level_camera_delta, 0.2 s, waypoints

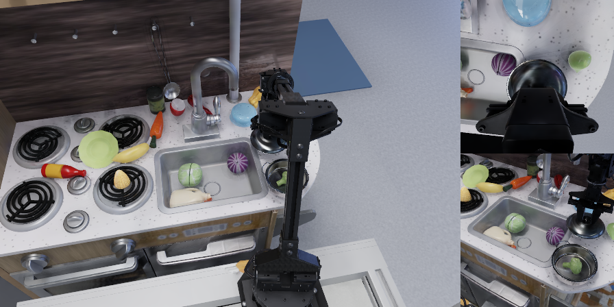R 96 636 571, 1 100 0, 94 -1 34, 18. Camera 711, 0 79 62, 100 0 0

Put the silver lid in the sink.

R500498500501502500482
